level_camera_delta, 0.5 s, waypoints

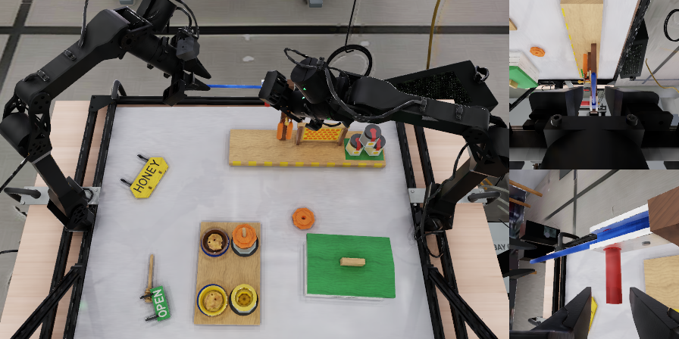R 47 724 510, -61 62 50, 71 70 -1, 26. L -107 725 564, 70 71 -1, 1 0 100, 30. Camera 1000, 1 90 43, 100 -1 0

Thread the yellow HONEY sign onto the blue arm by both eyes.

R505408489499500500501 L506406457512501482501
